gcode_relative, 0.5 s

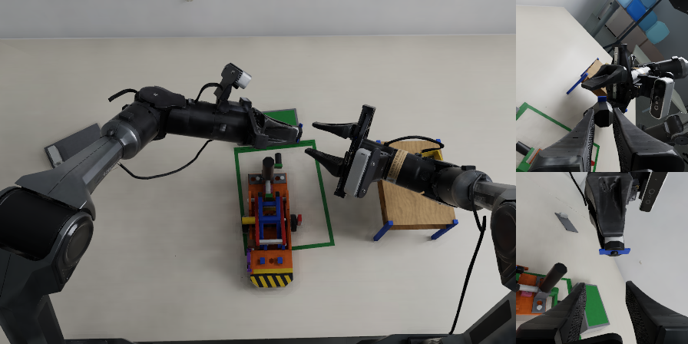R 365 -109 170, 47 87 -17, 70 -25 67, 43. L 360 -53 209, 2 -94 -35, -70 -26 66, 20. Camera 3 3 850, 41 -1 -91, -2 -100 0

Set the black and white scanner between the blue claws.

T1 G91 G1 X0.0 Y0.2 Z0.3 A0.0 B0.0 C0.0 S43.7
T2 G91 G1 X-48.7 Y8.6 Z-24.3 A17.6 B4.0 C5.8 S0.0
